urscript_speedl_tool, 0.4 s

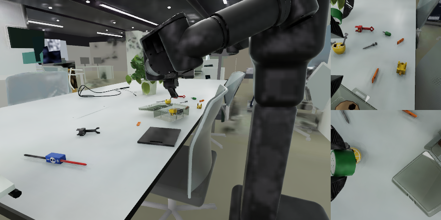R 25 164 1182, -23 96 -16, -97 -24 -5, 41. L 57 173 985, 28 57 77, -6 81 -58, 56. Camera 297, 0 28 96, 100 1 0

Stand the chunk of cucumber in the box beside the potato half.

speedl(in_tool([0.098, -0.023, 0.000, -0.12, 0.65, 0.21]), a=5) # right
rq_move(177) # right
speedl(in_tool([-0.021, -0.046, 0.024, 0.62, -0.08, -0.31]), a=5) # left
rq_move(102) # left
